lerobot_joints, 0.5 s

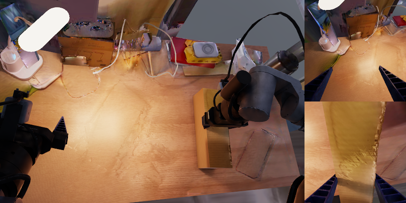R joints -57 -54 58 -108 -65 92 -22, 318 -208 117, 2 -11 -99, -8 -99 11, 72. L joints 26 36 26 -142 55 59 96, 333 318 236, 77 -21 -60, -25 -97 2, 103. Camera 145 216 871, 32 -26 -91, -8 -97 24
{"right_j1.pos": -56.6, "right_j2.pos": -53.8, "right_j3.pos": 57.8, "right_j4.pos": -108.0, "right_j5.pos": -65.4, "right_j6.pos": 92.3, "right_j7.pos": -21.6, "right_grip.pos": 70, "left_j1.pos": 26.1, "left_j2.pos": 35.8, "left_j3.pos": 25.9, "left_j4.pos": -142.4, "left_j5.pos": 55.5, "left_j6.pos": 59.4, "left_j7.pos": 95.8, "left_grip.pos": 100}

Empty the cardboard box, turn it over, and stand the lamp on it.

{"right_j1.pos": -49.4, "right_j2.pos": -64.7, "right_j3.pos": 50.6, "right_j4.pos": -108.6, "right_j5.pos": -74.9, "right_j6.pos": 81.2, "right_j7.pos": -33.9, "right_grip.pos": 30, "left_j1.pos": 26.1, "left_j2.pos": 35.8, "left_j3.pos": 25.9, "left_j4.pos": -142.4, "left_j5.pos": 55.5, "left_j6.pos": 59.4, "left_j7.pos": 95.8, "left_grip.pos": 100}
